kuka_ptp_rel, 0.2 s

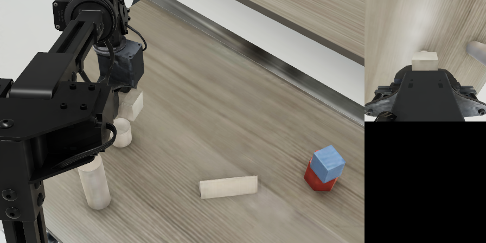R joints 40 17 3 0 71 110, 269 230 87, -1 -1 -100, -93 -35 1, 29. Camera -9 -154 595, 47 45 -76, 69 -72 0

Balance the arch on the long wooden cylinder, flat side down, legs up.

PTP_REL {A1 0.52, A2 -7.88, A3 4.61, A4 -0.42, A5 2.99, A6 0.83}
GRIP(23.1)
